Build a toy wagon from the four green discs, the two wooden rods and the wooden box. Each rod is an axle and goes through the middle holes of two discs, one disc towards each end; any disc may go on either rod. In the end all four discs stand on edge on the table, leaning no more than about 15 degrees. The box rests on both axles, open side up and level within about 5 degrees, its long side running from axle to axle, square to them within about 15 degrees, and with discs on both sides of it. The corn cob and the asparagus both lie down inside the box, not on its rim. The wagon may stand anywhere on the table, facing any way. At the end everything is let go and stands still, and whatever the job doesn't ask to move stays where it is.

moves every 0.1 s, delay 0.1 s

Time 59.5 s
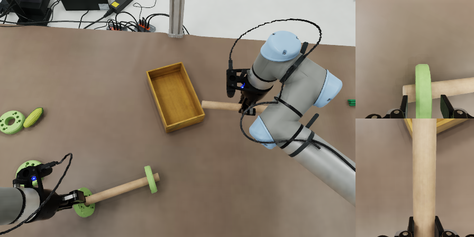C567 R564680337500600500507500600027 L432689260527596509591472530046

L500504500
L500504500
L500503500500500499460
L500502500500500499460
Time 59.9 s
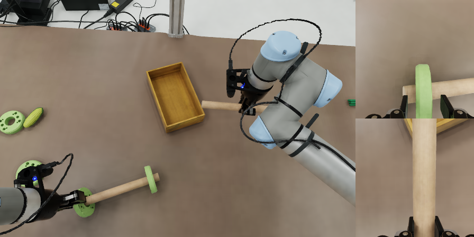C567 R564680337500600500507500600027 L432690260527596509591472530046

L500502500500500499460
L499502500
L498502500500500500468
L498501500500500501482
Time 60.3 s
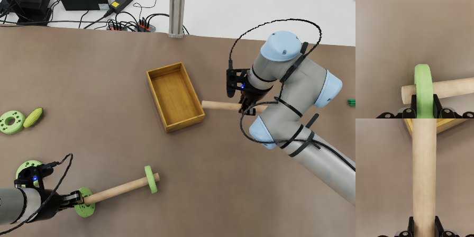C567 R564680337500600500507500600027 L432690260528596509591471530022

L498501500500500501485
L498501500500500501485
L498501500500500501485
hold
L499500500499500504490
L500500500498500507490
L502499501496500513490
L504498502494500517490
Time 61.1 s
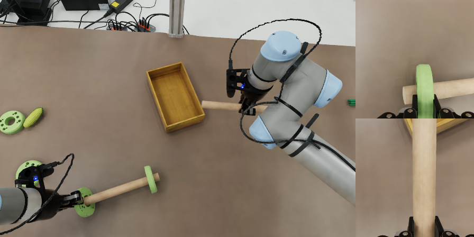C567 R564680337500600500507500600027 L432691260526596508591473530021

L505498503494500519490
L506498503493500520490
L505499502494500518490
L504499502495500516490
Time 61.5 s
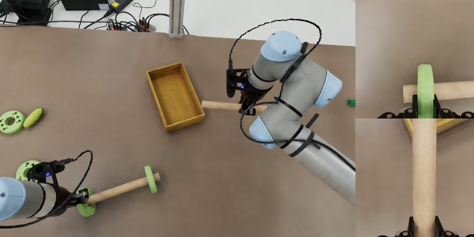C567 R564680337500600500507500600027 L434690260512599504594488531021

L501500501496500512490
L500500501497500508490
L499500501498500505525
L499500501499500502525
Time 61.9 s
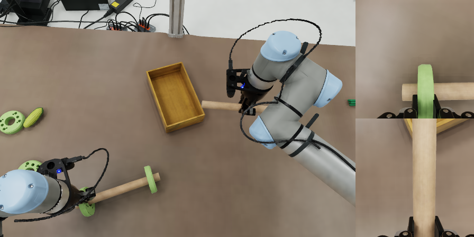C567 R564680337500600500507500600027 L435690260501600500595499531021

L498500501500500501525
L498501501500500501525
L499500501500500501523
L500499501500500500509
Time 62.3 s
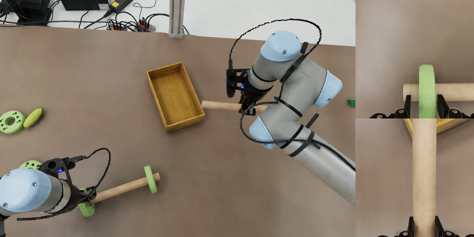C567 R564680337500600500507500600027 L434691260500600500595500531041

L500493501
L501487501
L501477501
L501469500
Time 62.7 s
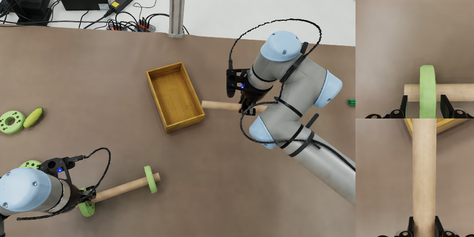C567 R564680337500600500507500600027 L434690260499600500595501531046

L498463502500500500540
L494460503500500500540
L490463505500500500540
L487467506500500500540
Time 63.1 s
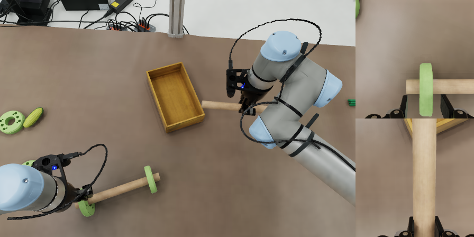C567 R564680337500600500507500600027 L433682261499600500595501531050

L489476505500500500534
L492484503500500500519
L495491502500500499505
L498495501
